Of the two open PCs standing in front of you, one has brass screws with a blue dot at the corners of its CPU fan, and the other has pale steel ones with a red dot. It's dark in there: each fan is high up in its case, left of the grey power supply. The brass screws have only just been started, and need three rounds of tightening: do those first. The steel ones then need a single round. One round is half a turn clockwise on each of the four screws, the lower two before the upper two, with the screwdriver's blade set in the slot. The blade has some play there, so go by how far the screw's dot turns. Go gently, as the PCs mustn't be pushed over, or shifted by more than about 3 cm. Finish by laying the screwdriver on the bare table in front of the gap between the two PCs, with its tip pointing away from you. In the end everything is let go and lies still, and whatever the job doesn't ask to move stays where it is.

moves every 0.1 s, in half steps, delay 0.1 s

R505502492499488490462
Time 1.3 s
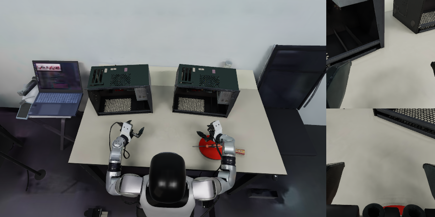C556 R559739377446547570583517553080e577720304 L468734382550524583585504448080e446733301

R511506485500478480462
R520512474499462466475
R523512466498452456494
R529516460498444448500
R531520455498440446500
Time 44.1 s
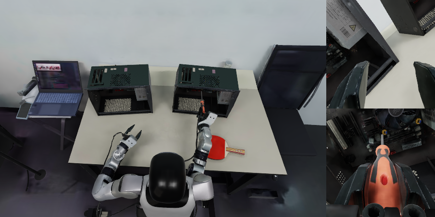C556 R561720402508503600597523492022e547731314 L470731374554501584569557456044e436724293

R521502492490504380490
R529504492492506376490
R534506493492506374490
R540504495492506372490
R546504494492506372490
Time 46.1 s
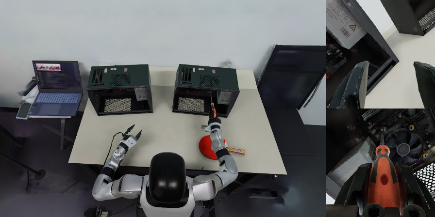C556 R578727401506506600420441508022e577713311 L470731374554501584569557456044e436724293

R522470502510506499490
R520476502508506497490
R514484501506504498490
R508490501
R502494500
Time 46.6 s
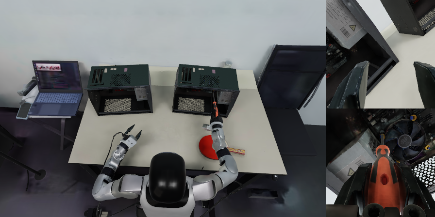C556 R580723401509502600419441508022e577713311 L470731374554501584569557456044e436724293

hold
hold
hold
hold
R500500502500500494490
R500500504499500486490
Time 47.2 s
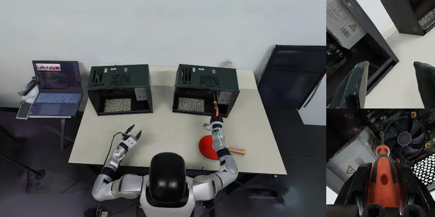C556 R580723401509501600419442508022e577713311 L470731374554501584569557456044e436724293

R500502504497500488490
R502504502497500492490
R502504500
R502504500
hold
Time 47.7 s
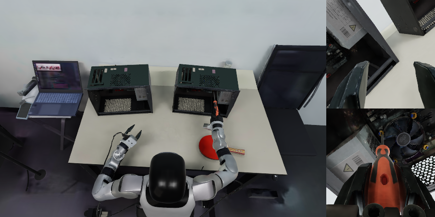C556 R581723402509501600416447508022e577712311 L470731374554501584569557456044e436724293

hold
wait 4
R500498502
R502498504
hold
hold
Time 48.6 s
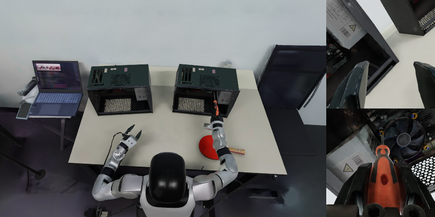C556 R581722402509501600415447508022e577712312 L470731374554501584569557456044e436724293

hold
hold
R498500502
R498500504
hold
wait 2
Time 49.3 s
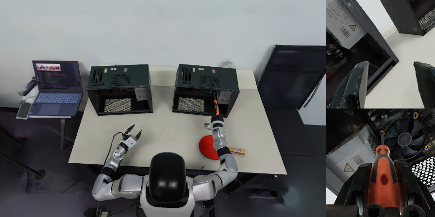C556 R581722403509501600415447508022e577712312 L470731374554501584569557456044e436724293

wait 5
R496502498
R496502494
R495500490
R497500488
R502500496
R502500504
